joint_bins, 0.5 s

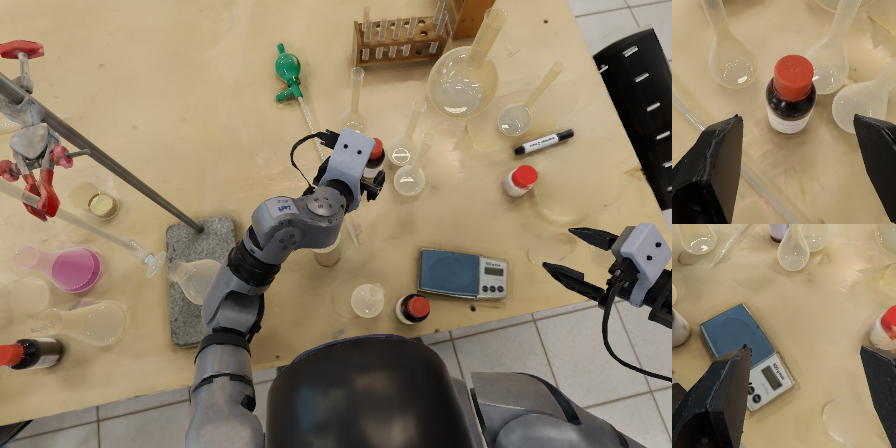R joints 56 -58 -58 -12 55 11 68, 150 -315 162, 66 50 -56, 60 -80 -1, 60. L joints -63 14 -29 -1 -74 68 44, 351 -75 116, 63 -51 -59, -61 -79 3, 62. Camera 103 17 691, 27 -5 -96, -20 -98 0

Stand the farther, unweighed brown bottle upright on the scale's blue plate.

128 128 128 128 128 128 128 191 118 118 126 152 131 126 132 198
